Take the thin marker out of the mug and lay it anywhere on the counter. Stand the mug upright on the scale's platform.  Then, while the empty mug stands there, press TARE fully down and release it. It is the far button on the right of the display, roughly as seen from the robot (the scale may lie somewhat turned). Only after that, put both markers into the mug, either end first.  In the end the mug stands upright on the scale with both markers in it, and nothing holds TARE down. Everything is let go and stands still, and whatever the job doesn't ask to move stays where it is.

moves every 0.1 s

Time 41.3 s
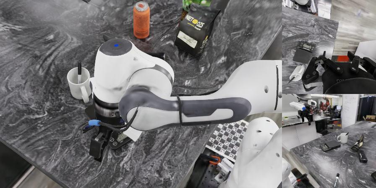C555 R478740369488597479459476412087e604677364

R496502512502505500460
R492504523504509500460
R487506537506515500460
R484507546507518500466
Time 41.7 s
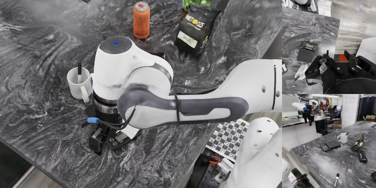C555 R476741375487598483452479415061e603677364

R485507542506517500474
R484506543507517499484
R482505544507518499492
R482504540507517500500
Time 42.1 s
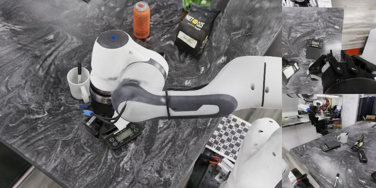C555 R473743387486598490440483422040e600676364

R481504542508518500500
R481505544508519499500
R482504540507517499500
R481504542507518500500
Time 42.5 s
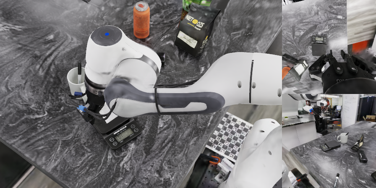C555 R469745400485599500426489434040e594676365

R480505544508519500500
R482504541507517500500
R482505542507517500500
R481505544507518500500
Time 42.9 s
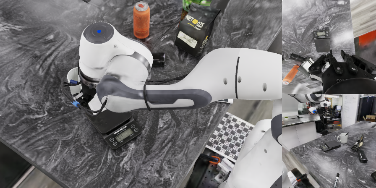C555 R465747412486599509415493447040e588675368

R482504541507517500500
R481504543507518500500
R480505544508519500500
R481504541507517500500
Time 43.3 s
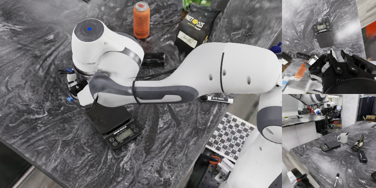C555 R461749425489598518407497462040e581676372

R480505542507517500500
R479505544507518500500
R480504542506517500500
R480505543506518500500
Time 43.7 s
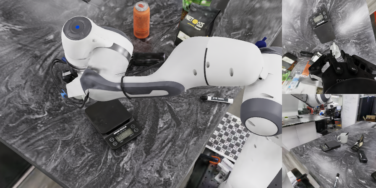C555 R457750437493596526402499478040e573677377

R480505545507518500500
R483504541506517499500
R483505542506518499500
R485504542506518498500
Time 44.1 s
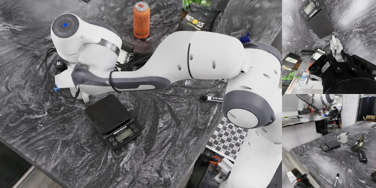C555 R452752449497594533400499494040e565679383

R487504541505517498500
R490502530504513498500
R492501526503512498500
R494500522503511498500
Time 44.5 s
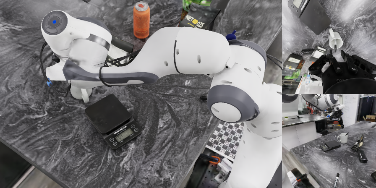C555 R448754458502593537400499507040e558683388

R495499520503510498500
R496500518503509498500
R497500515502507498500
R497500513502507498500
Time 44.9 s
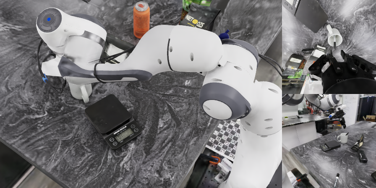C555 R447755463504592539401499514040e555685391

R498499512502506498500
R498499511502506498500
R499499510502506498500
R500499508502505498500
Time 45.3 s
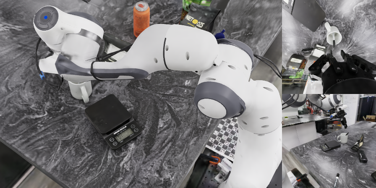C555 R446755466506592540402498518040e552687392

R500499505502504498500
R501499503501503498500
R502499501501503498500
R503498501501502498500
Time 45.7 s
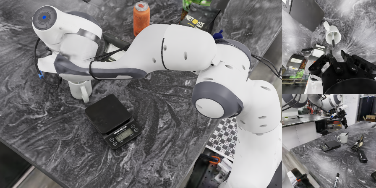C555 R445755467506591540402498519040e551687393

R504498501501502497500
R504498501501502497500
R502499501
R501500501
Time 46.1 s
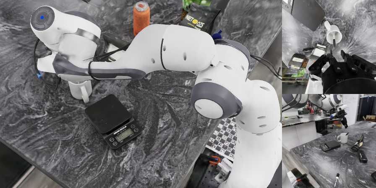C555 R446755467508591541402500520040e551688393

R500500501
hold
hold
hold
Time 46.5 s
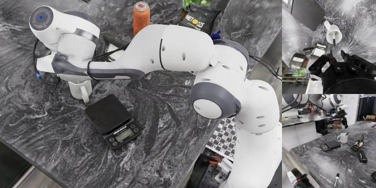C555 R446755467509591541402501521040e550688393

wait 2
R501514502500497500500
R502525504501494500500
R502528505501493500500
R502530506501493501500
R502527507500493502500
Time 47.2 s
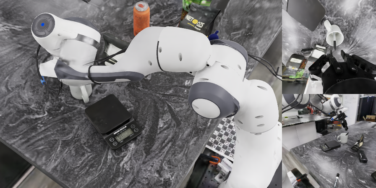C555 R446762468509590542402502518040e550688393

R502523507500493502500
R502518506500494502500
R502515505500495502500
R502513504500495502500
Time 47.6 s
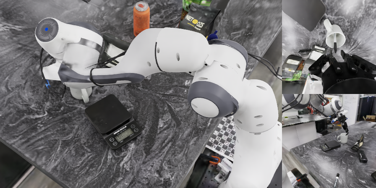C555 R446767470508590542401502516040e549689394

R502512504500496502500
R502512505500496502500
R501513505500496502500
R501513505500496502500
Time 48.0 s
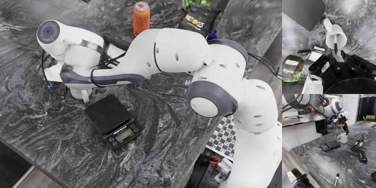C555 R446769471508590542401502516040e549689394

R501510504500497502500
R501507503500497502500
R500505502500497502500
R500503501500497502500
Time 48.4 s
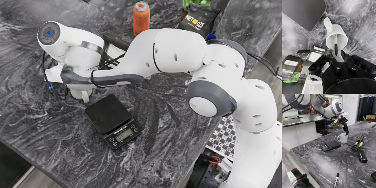C555 R447771471509590542401502515040e549689395

R500503501500497502500
R500503501500497502500
R501503501499497502500
R502502500
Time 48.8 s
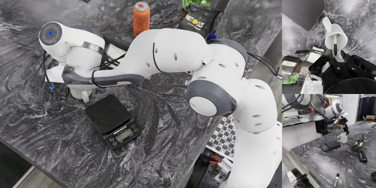C555 R446772472507590543401501514040e549689395

R503499498
R503498496
R502497495
R501497496
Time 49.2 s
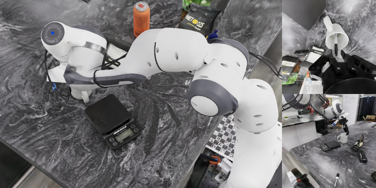C555 R446772472506590543401500512040e550689395

R501498497
hold
hold
hold
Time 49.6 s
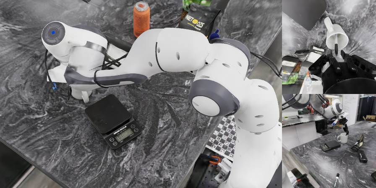C555 R447771472505590542401500512040e551688395

hold
hold
hold
hold
R499501501500500500460
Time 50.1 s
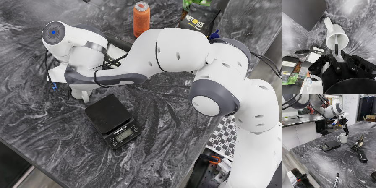C555 R447771472505591542401500512038e551688395

R499501501500500500460
R499501501500500500464
R499501501500500500473
R499501501500500500482
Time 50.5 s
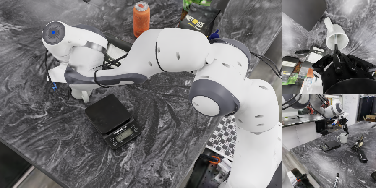C555 R447771472505591542401500512012e551688395

R499501501500500500488
R499501501500500500488
R499501501500500500488
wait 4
R500485505
R500470509
R501448515
R504430518
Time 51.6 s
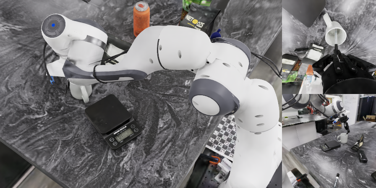C555 R446767474504591542401499512012e551688395

R512424514498500498490
R519425509496500498490
R530452496492498498490
R538478486488497497490
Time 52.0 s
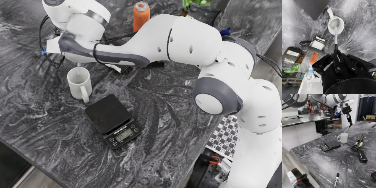C555 R450746478503593538400499510012e554687395

R545499478486496497490
R540506479489497497490
R543512476489497497490
R546515473488496497490
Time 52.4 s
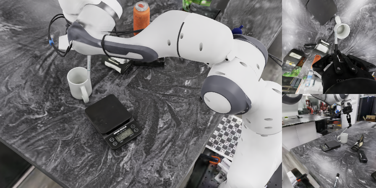C555 R459748474502597526400501505012e559684393

R550518471487495497490
R541512478491497497490
R541514478490496497490
R541517475487495498490
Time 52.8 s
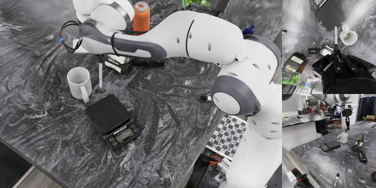C555 R467752469503599516400503501012e564681390

R543521474485494498490
R546523474484495497490
R547525474484495497490
R546526473484494497490
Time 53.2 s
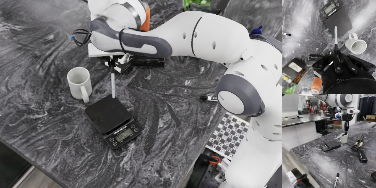C555 R478762463504600498400504494012e568680389

R537518477488495498490
R536518477488496498490
R536520475488496498490
R540523473486495498490
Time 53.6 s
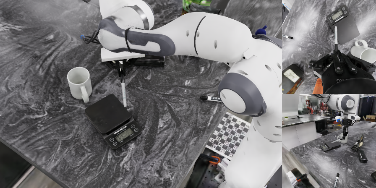C555 R487770459505599485401503488012e570679389

R535518477488496498490
R536519478488496498490
R536520477487495498490
R538522475486495498490
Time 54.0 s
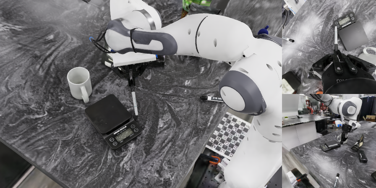C555 R495778454507596473402502483012e571679390

R533518478488496498490
R529515480489496498490
R525512482490497498490
R522511484491497498490
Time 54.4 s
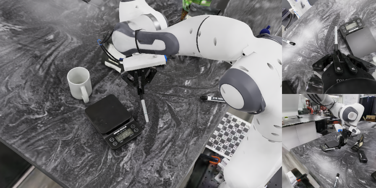C555 R503784450509593464402501478012e572679391

R519510486492497498490
R517508488493498498490
R514506490494498498490
R513504491495499498490
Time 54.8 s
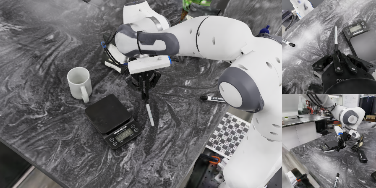C555 R507788447510591459403500476012e571679392

R512502491495499498490
R511502491495499498490
R511502492495499498490
R510501493496500498490
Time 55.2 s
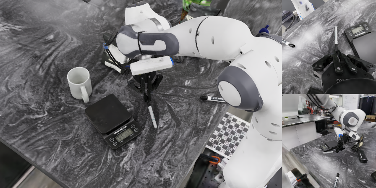C555 R508790446511589456403499474012e571680392

R508499494497500498490
R507497495497500498490
R505496495
R505496495
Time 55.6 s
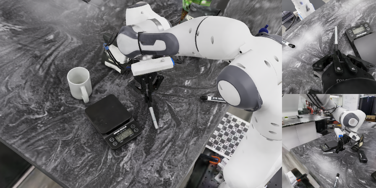C555 R509791446512589455403499474012e571680393

R505496496
R504496497
R502496498
R500497499
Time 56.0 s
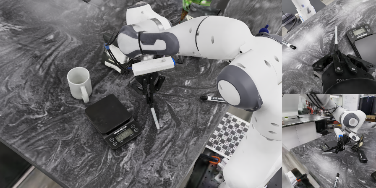C555 R511790445513588453403500474012e571680393

R499497500
R499497501
R499497501
R499498500
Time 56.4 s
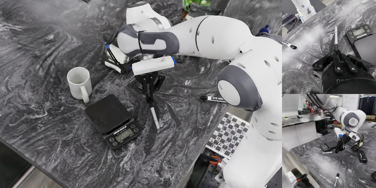C555 R510790445513588453403500474012e571680393

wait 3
R500505499
R500509499
R500512500
R500513500
R500516500
R500518500
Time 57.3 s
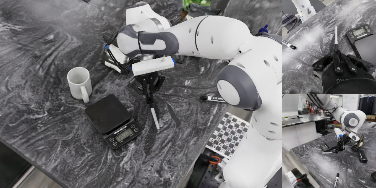C555 R511791444513587453403500474012e571680393

R499520501
R498520502
R498517503
R498515503
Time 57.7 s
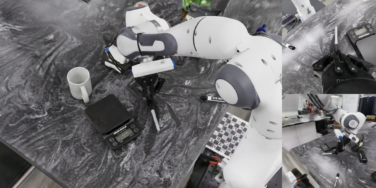C555 R511793444514587452403501474012e570680394

R498512503502500502490
R498511503503500502490
R498511502503500502490
R498511502
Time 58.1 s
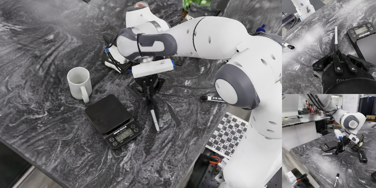C555 R510794445513587453403501474012e570680394

R499509501
R500505500
R500502500
hold
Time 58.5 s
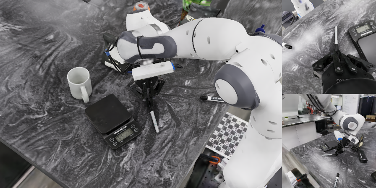C555 R510796445513588454403501475012e570680394

hold
hold
R500499500500500500528
R500499500500500500528
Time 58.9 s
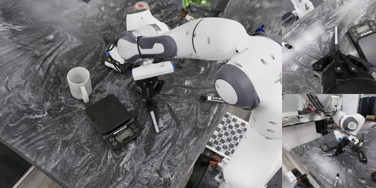C555 R510796445512588454403500474017e570680394

R500499500500500500527
R500499500500500500519
R500499500500500500510
hold
